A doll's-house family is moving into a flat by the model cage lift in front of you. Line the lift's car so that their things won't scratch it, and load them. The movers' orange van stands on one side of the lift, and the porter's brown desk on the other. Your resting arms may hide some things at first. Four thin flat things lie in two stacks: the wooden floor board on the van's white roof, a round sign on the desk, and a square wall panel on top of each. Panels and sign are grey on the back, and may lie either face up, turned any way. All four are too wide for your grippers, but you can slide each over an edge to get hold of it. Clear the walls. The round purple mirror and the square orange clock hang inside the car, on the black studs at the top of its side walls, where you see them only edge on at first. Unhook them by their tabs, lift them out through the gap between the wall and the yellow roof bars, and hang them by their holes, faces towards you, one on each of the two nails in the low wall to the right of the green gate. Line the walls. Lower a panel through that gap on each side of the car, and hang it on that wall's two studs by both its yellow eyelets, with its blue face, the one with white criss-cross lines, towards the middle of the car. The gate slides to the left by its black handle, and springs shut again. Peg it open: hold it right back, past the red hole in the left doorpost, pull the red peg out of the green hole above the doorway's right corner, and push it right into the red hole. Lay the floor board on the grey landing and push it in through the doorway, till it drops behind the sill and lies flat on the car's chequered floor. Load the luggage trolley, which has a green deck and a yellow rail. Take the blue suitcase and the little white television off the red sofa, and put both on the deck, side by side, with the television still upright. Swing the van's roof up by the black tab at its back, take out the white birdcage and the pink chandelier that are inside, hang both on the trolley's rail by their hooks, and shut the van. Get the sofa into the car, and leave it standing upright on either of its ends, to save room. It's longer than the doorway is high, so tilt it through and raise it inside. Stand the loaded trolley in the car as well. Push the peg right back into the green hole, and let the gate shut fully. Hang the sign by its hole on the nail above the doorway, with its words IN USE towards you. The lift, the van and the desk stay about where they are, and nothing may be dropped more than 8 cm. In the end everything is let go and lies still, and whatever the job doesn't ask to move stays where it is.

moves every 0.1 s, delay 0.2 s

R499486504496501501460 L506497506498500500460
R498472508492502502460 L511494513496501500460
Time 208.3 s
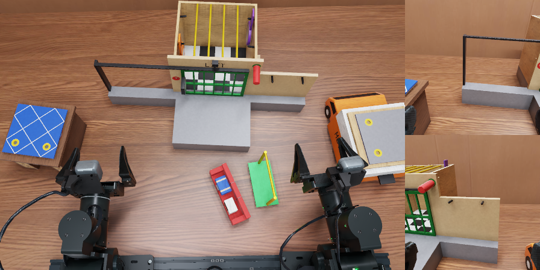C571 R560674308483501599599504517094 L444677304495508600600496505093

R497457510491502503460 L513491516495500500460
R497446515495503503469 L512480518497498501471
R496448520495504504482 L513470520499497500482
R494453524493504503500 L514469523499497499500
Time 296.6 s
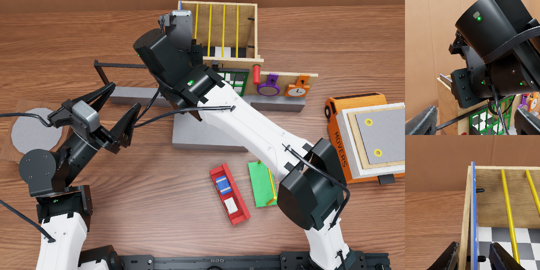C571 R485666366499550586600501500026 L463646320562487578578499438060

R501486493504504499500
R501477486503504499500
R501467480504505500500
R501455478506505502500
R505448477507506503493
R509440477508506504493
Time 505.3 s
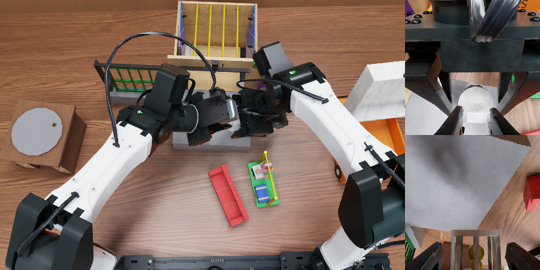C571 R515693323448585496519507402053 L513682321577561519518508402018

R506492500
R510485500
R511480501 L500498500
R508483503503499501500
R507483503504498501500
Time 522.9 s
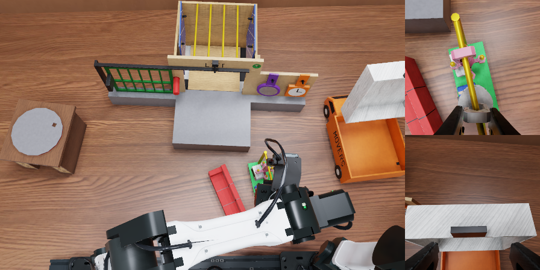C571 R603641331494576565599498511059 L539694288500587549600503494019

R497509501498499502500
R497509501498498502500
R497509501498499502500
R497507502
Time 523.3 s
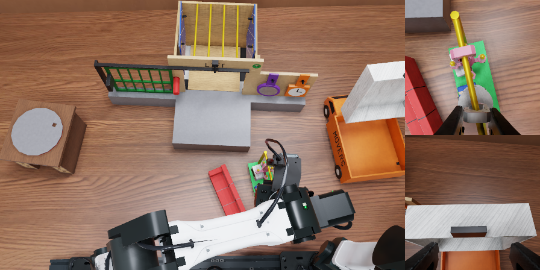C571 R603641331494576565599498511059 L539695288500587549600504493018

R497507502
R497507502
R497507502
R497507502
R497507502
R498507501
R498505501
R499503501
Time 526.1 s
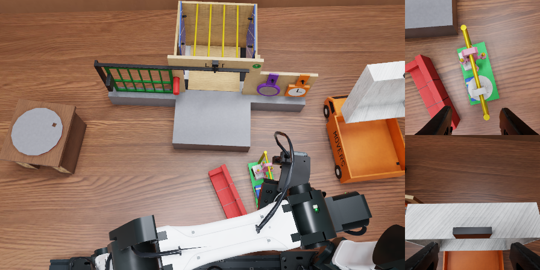C571 R602643332493577563599500512059 L538682285498588548599509489036

L494488505494524508500
L492488506494524508500
L491487505494525508500
L491486504494526507500
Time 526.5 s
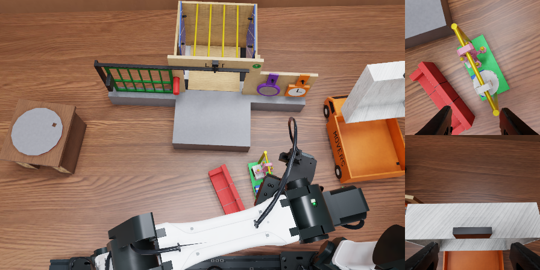C571 R602643332492577563599500512059 L537683285497590544593518468036

L490486503494527506500
L489485503494527506500
L488486502494527506500
L489488502494527506500
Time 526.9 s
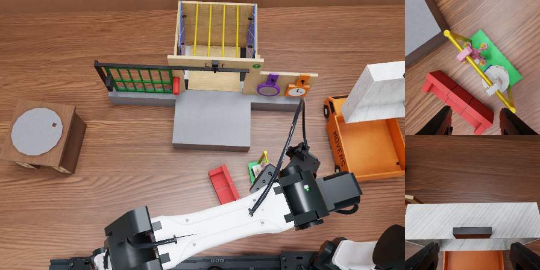C571 R602643332492577563599500512059 L535684287497592538580525445036

L489489501495528505500
L488489501495528505500
L488488500495528504500
L490488501495528503500
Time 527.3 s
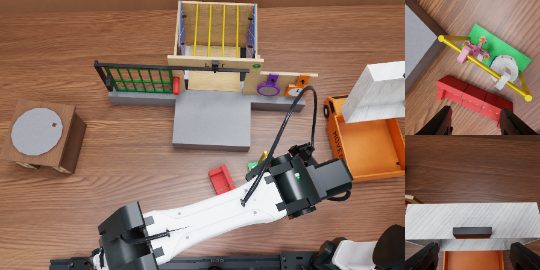C571 R602643332492577563599500512059 L533684288498595532560527425036

L490489500495528502500
L491491500495528502500
L493492499495528501500
L494493499495528501500
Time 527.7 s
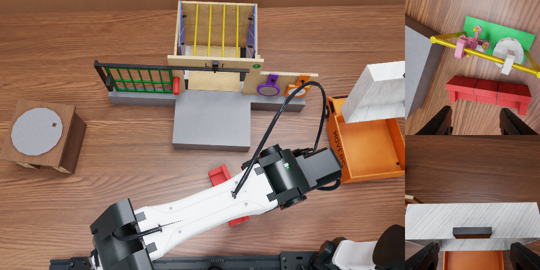C571 R602643332492577563599500512059 L529685289498596527536526410036

L494494498495528501500
L494495498495528501500
L494496498495528501500
L494497498495528500500
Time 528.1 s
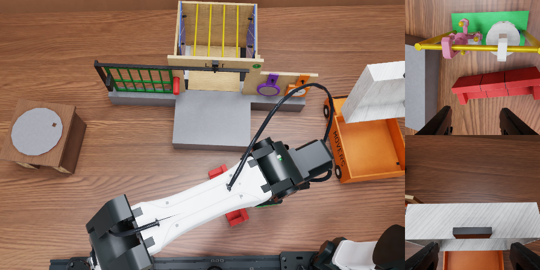C571 R602643332492577563599500512059 L527687289498597522512522403036

L495499497494528500500
L495499496494528500500
L495499496494528499500
L495501496494528499500
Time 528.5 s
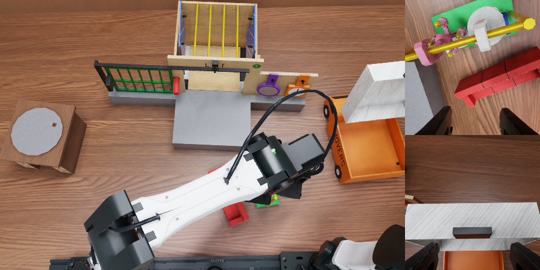C571 R602643332492577563599500512059 L524690289498599516481515403036

L495501496494528498500
L496501496494528498500
L495501496493528498500
L496501496493528497500
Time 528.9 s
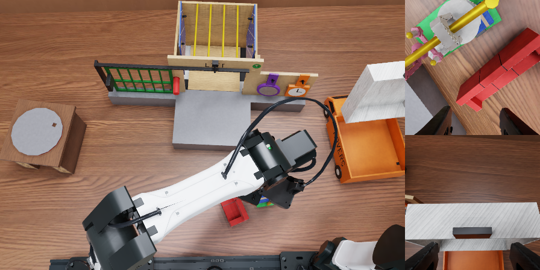C571 R602643332492577563599500512059 L522693289498599510455508411036

L496503495493529496500
L496504494493529496500
L496503494493529496500
L496502495493528495500
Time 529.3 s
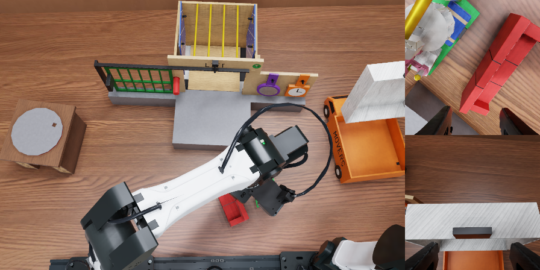C571 R602643332492577563599500512059 L520696288498600504433502426036

L496504495493528495500
L496505494493528495500
L499507494494521495500
L501507494495514495500
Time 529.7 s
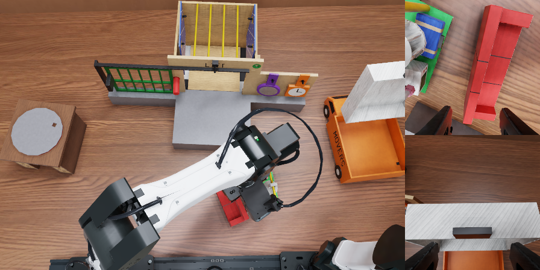C571 R602643332492577563599500512059 L517699288499600498415498447036

L501507495496507496500
L501504496496503496500
L501504496497501497500
L501505496497500497500
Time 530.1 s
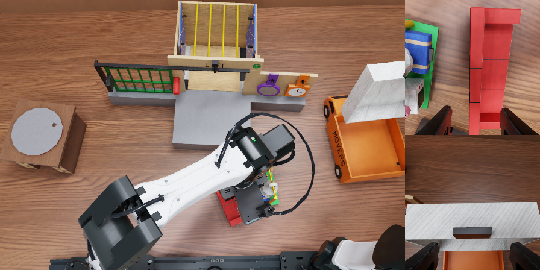C571 R602643332492577563599500512059 L517703287500600495408498461036

L501506496497500497500
L501506496497500498500
L501503496497499498500
L501502496497499498500
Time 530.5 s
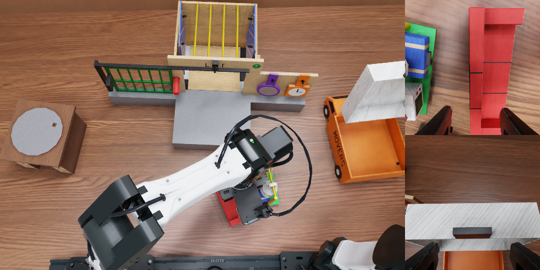C571 R602643332492577563599500512059 L517705287501600495408499462036

L501501496497499498500
L501501496497499498500
L501500496497499498500
L501500496497499498500
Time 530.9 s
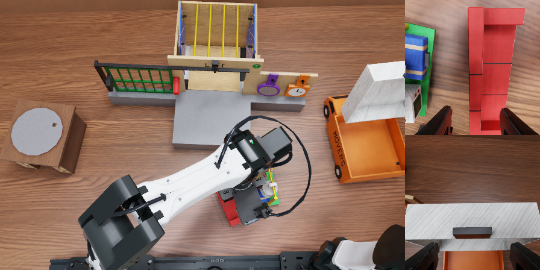C571 R602643332492577563599500512059 L517705287501600495408499462036

L501500496497499498500
L501500497497499498500
L502500497497499498500
L502500497497499498500
L501499498497499498500
L501499498498499498500
hold
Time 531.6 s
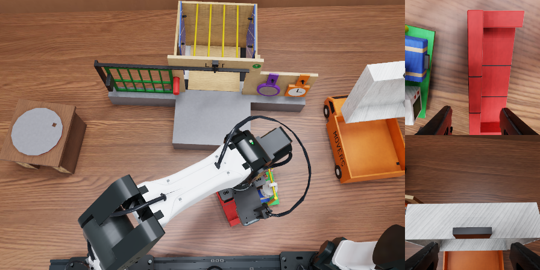C571 R602643332492577563599500512059 L517705287501600495408499462036

hold
hold
hold
hold
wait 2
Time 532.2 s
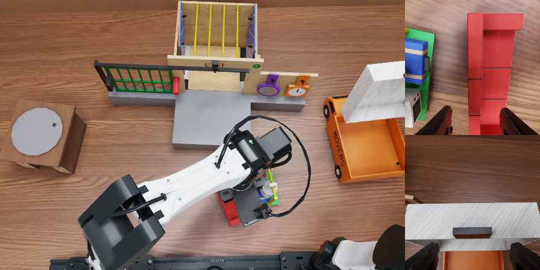C571 R602643332492577563599500512059 L517706286502600494408499462036

hold
hold
R499504503
R498508507
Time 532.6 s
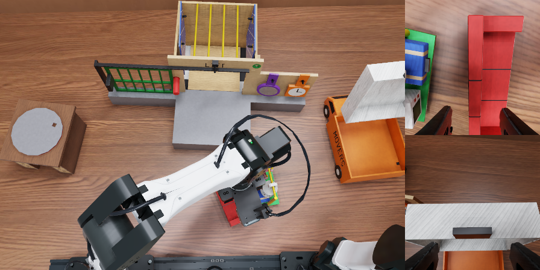C571 R602643332492577563599500512059 L517706286502600492408499461036

R497510508
R495509508
R496508507
R498506504
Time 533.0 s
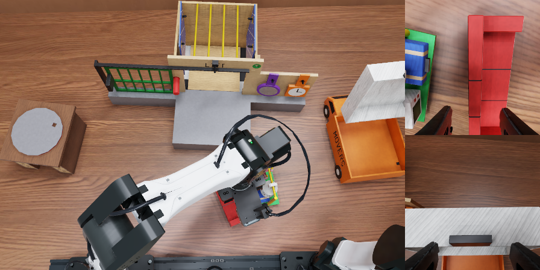C571 R602645334492577564599500512059 L517706286502600492408499461036

R499506504
R499507505498500499500
R498508506
R499508505
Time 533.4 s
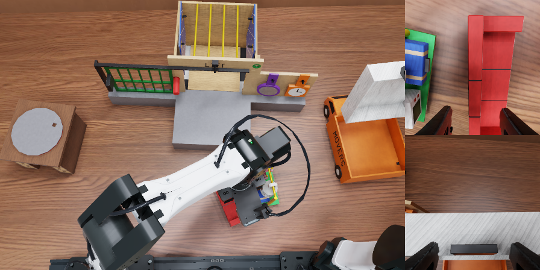C571 R601647336491576564599501512059 L517706286502600492408499461036

R499505503
R500503501
R500502501
hold
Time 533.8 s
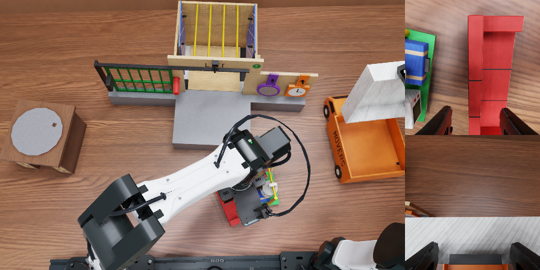C571 R601648337491577563599501513059 L517706286502600492408499461036

hold
hold
hold
hold
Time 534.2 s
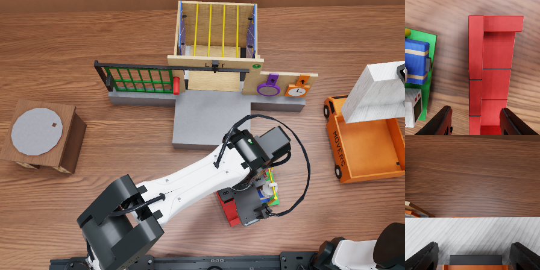C571 R601649337491577563599501513059 L517705286503600493408500461036

hold
hold
hold
R499500500500500500495
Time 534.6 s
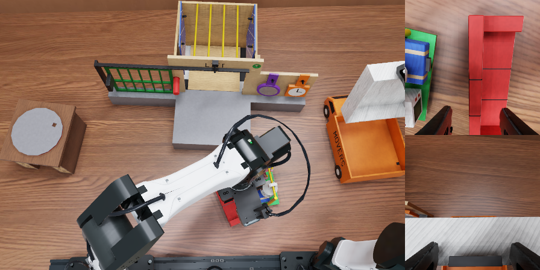C571 R601649337492578563599500512059 L517705286503600493408500461036

R499500500500500500495
R500500500500500500495
R500499500500500500495
R500499500500500500495
